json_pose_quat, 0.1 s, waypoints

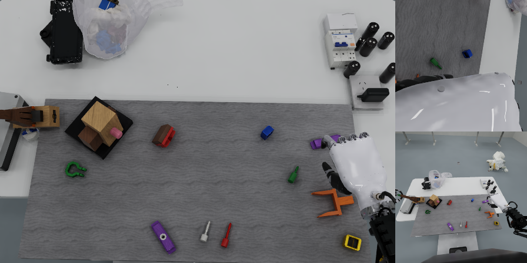R 404 -249 196, 39 50 -77, 82 18 54, 29, tips -56 113 185, -63 167 204, -63 120 151, -83 124 141, -103 129 132. L 470 451 229, 30 -66 -69, 93 4 38, 19, tips 36 116 187, 39 173 198, 43 127 147, 64 131 139, 85 135 132. Camera 150 3 977, 36 1 -93, 2 -100 0
{"right": {"position": [0.404, -0.249, 0.196], "rotation": [0.018, 0.543, 0.769, 0.338], "gripper": 0.029, "thumb": [-0.056, 0.113, 0.185], "index": [-0.063, 0.167, 0.204], "middle": [-0.063, 0.120, 0.151], "ring": [-0.083, 0.124, 0.141], "little": [-0.103, 0.129, 0.132]}, "left": {"position": [0.470, 0.451, 0.229], "rotation": [0.377, 0.685, 0.613, -0.115], "gripper": 0.019, "thumb": [0.036, 0.116, 0.187], "index": [0.039, 0.173, 0.198], "middle": [0.043, 0.127, 0.147], "ring": [0.064, 0.131, 0.139], "little": [0.085, 0.135, 0.132]}}

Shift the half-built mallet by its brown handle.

{"right": {"position": [0.403, -0.248, 0.197], "rotation": [0.017, 0.542, 0.769, 0.338], "gripper": 0.033, "thumb": [-0.056, 0.114, 0.185], "index": [-0.063, 0.166, 0.204]}, "left": {"position": [0.452, 0.453, 0.223], "rotation": [0.372, 0.684, 0.616, -0.119], "gripper": 0.000}}
